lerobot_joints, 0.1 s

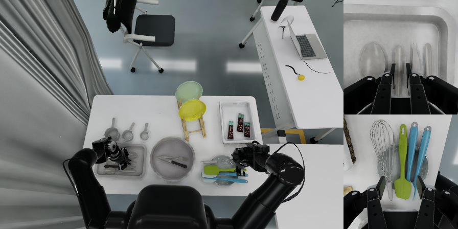R joints 107 -39 -67 94 -126 4 27, 289 -341 158, 0 0 -100, -100 -4 0, 60. L joints -75 29 47 -61 -59 -10 29, 310 272 30, -6 -29 -96, -100 -1 7, 19. Camera 75 -9 1268, 41 2 -91, 4 -100 -1
{"right_j1.pos": 107.5, "right_j2.pos": -38.7, "right_j3.pos": -66.8, "right_j4.pos": 93.6, "right_j5.pos": -126.0, "right_j6.pos": 4.4, "right_j7.pos": 27.1, "right_grip.pos": 68, "left_j1.pos": -74.8, "left_j2.pos": 29.2, "left_j3.pos": 47.1, "left_j4.pos": -60.6, "left_j5.pos": -59.3, "left_j6.pos": -10.3, "left_j7.pos": 29.4, "left_grip.pos": 21}

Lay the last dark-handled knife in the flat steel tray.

{"right_j1.pos": 107.5, "right_j2.pos": -38.7, "right_j3.pos": -66.8, "right_j4.pos": 93.6, "right_j5.pos": -126.0, "right_j6.pos": 4.4, "right_j7.pos": 27.1, "right_grip.pos": 68, "left_j1.pos": -83.8, "left_j2.pos": 32.9, "left_j3.pos": 47.6, "left_j4.pos": -71.4, "left_j5.pos": -58.7, "left_j6.pos": -5.9, "left_j7.pos": 28.8, "left_grip.pos": 36}
